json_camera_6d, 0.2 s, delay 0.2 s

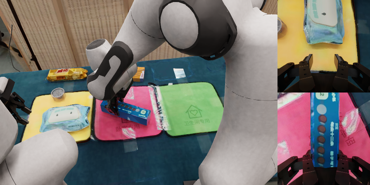R -85 70 908, 17 70 69, -36 70 -61, 41. L -465 97 854, 44 55 71, 14 74 -66, 47. Camera 771, -2 -66 -75
{"right": {"position": [-0.085, 0.070, 0.908], "rotation": [0.915, 0.148, -0.375, -0.365, 0.700, -0.614], "gripper": 0.041}, "left": {"position": [-0.465, 0.097, 0.854], "rotation": [0.888, -0.390, -0.244, 0.141, 0.736, -0.662], "gripper": 0.047}}

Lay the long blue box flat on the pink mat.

{"right": {"position": [-0.086, 0.078, 0.918], "rotation": [0.915, 0.149, -0.374, -0.364, 0.702, -0.612], "gripper": 0.002}, "left": {"position": [-0.465, 0.097, 0.854], "rotation": [0.888, -0.390, -0.245, 0.141, 0.737, -0.661], "gripper": 0.046}}
